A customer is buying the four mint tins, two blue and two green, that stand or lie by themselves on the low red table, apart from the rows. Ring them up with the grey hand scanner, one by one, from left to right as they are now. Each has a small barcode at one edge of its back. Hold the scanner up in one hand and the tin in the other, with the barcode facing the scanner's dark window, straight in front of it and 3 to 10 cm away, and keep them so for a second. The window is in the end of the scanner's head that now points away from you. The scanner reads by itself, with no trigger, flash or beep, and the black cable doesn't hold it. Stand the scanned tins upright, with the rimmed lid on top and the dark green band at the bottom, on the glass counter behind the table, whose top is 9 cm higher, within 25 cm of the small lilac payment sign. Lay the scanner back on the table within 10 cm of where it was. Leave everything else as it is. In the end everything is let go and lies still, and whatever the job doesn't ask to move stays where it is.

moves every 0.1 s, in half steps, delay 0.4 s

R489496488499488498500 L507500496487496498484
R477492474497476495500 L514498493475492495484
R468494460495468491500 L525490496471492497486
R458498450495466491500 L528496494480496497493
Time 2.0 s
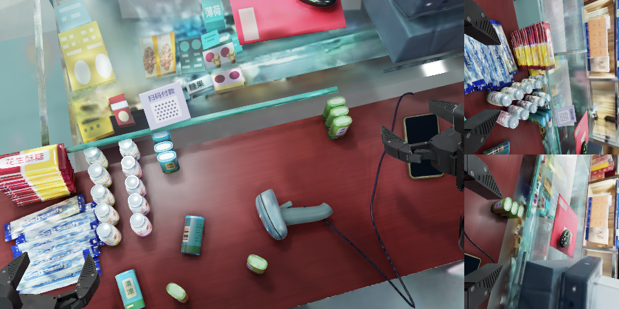C569 R583717358461557572587498549108e608712238 L424723291503557582600500497108e453708167

R473500467499480494500 L520494499483496498500
R491502487501492497500 L497498495484492499500e391438499
R477504474498482496500 L498496488472486499500e365422519
R459504452496470493500 L510494481464484496500e343388520
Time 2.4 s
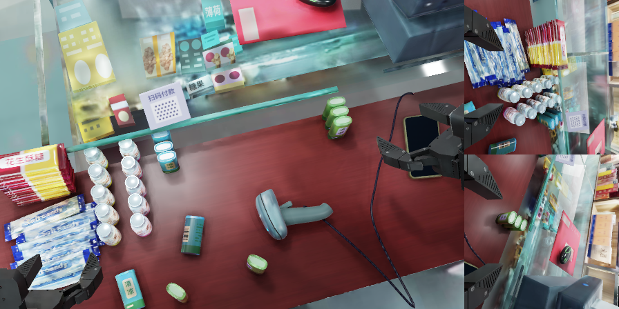C569 R576716350449561561575497566108e615709238 L429724288502570571600496501091e444708175

R471504463496478493500 L508490477466484495500e357386512
R469506462497478495500 L514498466455480492500e349358519
R459508452496470493500 L516512458445476490500e355344534
R469506462497476495500 L508520460451480492500e393376534
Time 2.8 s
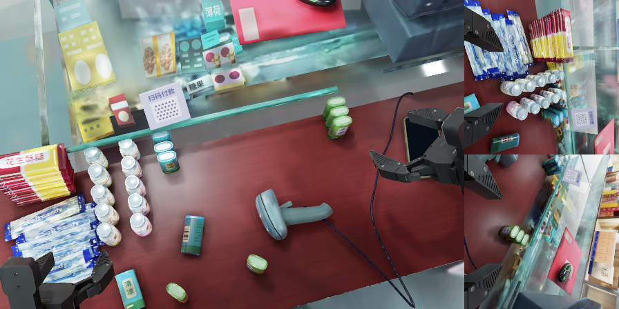C569 R570716344443563553565495576108e620707237 L432726289501575566600496503091e431700177

R470506464497476495500 L508532460450482495500e416388547
R459510452496470493500 L516530474460488496500
R470508464497478495500 L516518487477494499500
R469508462497476495500 L515516490477494499500
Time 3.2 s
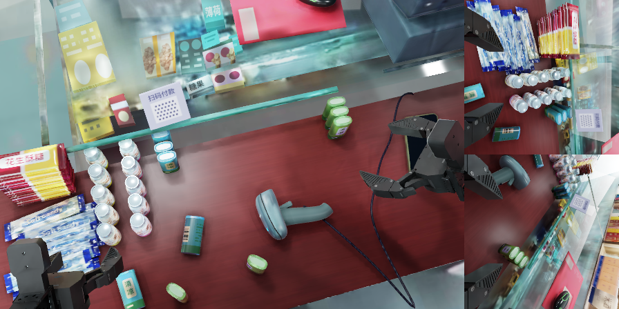C569 R564717337438566542552495585108e626704237 L436725286500588548599492513091e413683181

R458512450496470493500 L522516486469490494500
R470510464497478495500 L509512491478492498500e488474545
R467508463497476495500 L511514492477492499500e507538544
R461512455496470493500 L522516491470490495500
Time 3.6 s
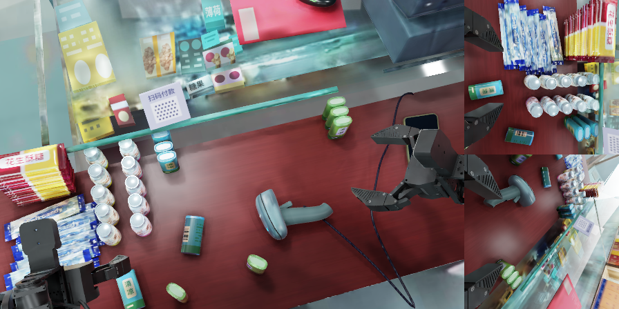C569 R557718330434569530537495593108e629701238 L440729282500596529598493521091e402668189

R471512466497478495500 L520512499479494495500
R476512472497480495500 L514512501484494495500
R474512468497480495500 L512514496482494496500e496488536
R475512470498480496500 L512514496482494496500
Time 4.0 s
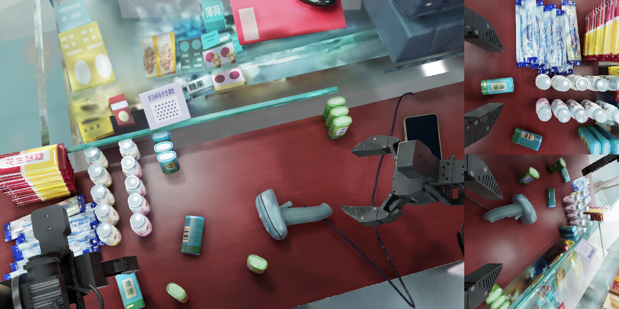C569 R549721319432572514516496599108e633698241 L443732278502600507596496529091e400665199

R478510475498484496500 L505510497484496499500
R490508489498492496500 L504506500491498500500
R494508492499492498500 L501506502493498499500
R495512491499490498500 L502508499490496498500
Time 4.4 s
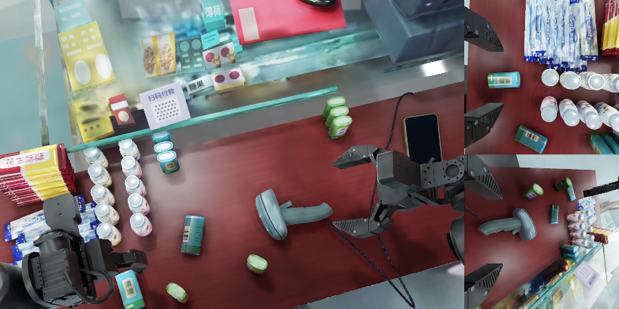C569 R543723313433574504503498600108e634696245 L447735278506600495594496533091e401669206

R493512490499490498500 L500508500491496500500
R494510492499492498500 L500506500493498499500
R494510492498494496500 L503506501493498499500
R496510493498494496500 L503506501493498499500
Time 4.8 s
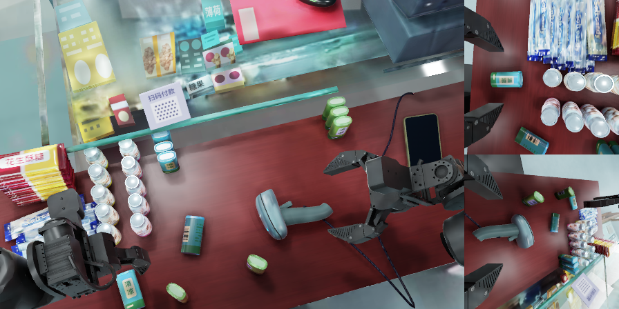C569 R541725311434575498496498600108e635695247 L447736277507599488593498536091e401666210

R496508493499492498500 L502504499493498499500
R498506496 L498504501
R499504498
hold
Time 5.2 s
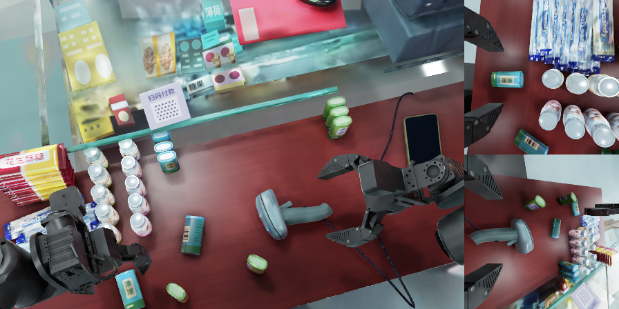C569 R540726309436576494491499600108e635694249 L448737277508598483593499537091e401665213

hold
hold
R496524505500498500460 L501516502500500500472
R489548510500498500460 L504534503500500500472
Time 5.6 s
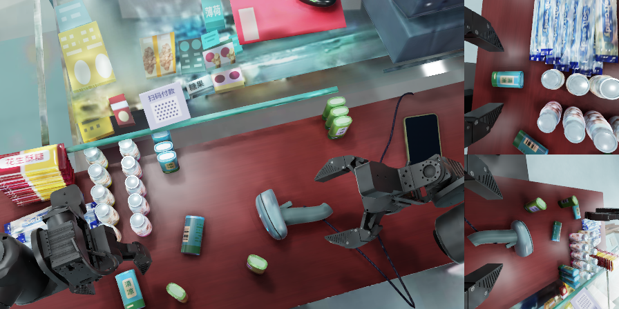C569 R539727308436576493488500599108e635694249 L448738277508598481593500538091e401665215

R487566509497498499460 L506548499497502499477
R486570507497498499471 L504552500497502499491e504504516
R493544504500500500488 L502532499e499492512
R496534500500498500500 L497522499
R496538500 L499526503
